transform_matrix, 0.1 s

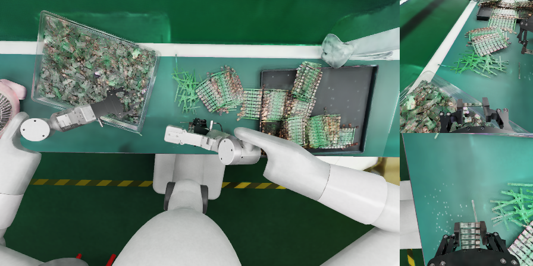R 259 11 70, -6 46 -88, 100 -3 -9, 31. L 340 213 92, 39 -80 -46, -90 -44 0, 31. Camera 418 8 725, -25 -4 -97, 13 -99 0
right matrix: 0.068 0.996 -0.063 0.259 0.886 -0.031 0.462 0.011 0.458 -0.087 -0.885 0.070; gripper: 0.031
left matrix: 0.205 -0.900 0.385 0.340 -0.413 -0.436 -0.799 0.213 0.887 0.005 -0.461 0.092; gripper: 0.031

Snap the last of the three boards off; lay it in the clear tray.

right matrix: 0.130 0.991 -0.032 0.249 0.938 -0.113 0.329 -0.012 0.323 -0.073 -0.944 0.066; gripper: 0.000
left matrix: 0.225 -0.879 0.419 0.358 -0.410 -0.476 -0.778 0.234 0.884 0.003 -0.468 0.083; gripper: 0.000
